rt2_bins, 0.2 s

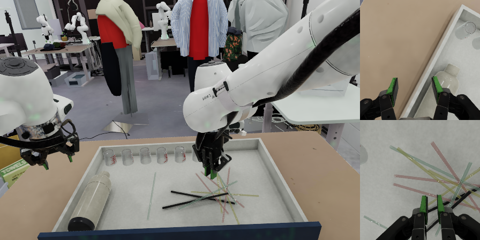R 500 -107 66, -1 2 -100, -72 -70 0, 14. L 469 341 158, 37 20 -91, 49 -87 0, 55. Camera -97 -48 556, 89 4 -45, 1 -100 -7

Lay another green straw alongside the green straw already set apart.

0 127 114 129 128 127 114 211 128 128 128 128 128 128 84
